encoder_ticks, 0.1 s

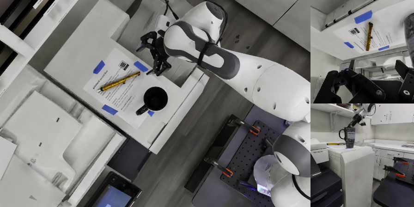R joints -23 17 7 -113 56 131 -113, 655 -61 150, 38 57 -73, -83 56 0, 88. Camera 466 154 1268, 6 -10 -99, -84 -54 0
1784,2246,2129,757,2688,3534,766,88

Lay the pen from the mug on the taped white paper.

1786,2250,2129,759,2689,3536,765,88
